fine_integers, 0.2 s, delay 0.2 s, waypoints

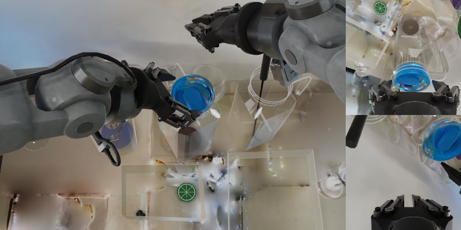R 576 -81 324, 57 47 -67, -64 77 0, 19. L 458 -68 264, 34 -54 -77, 85 53 0, 88. Camera 115 -36 962, 40 -1 -92, -2 -100 0
57628,-8092,32393,-8008,21962,3502,1912,45826,-6819,26409,12085,21892,-4353,8849

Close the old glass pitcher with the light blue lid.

57640,-8061,32405,-8083,21908,3630,1954,43579,-3271,31973,11945,21890,-4482,8938
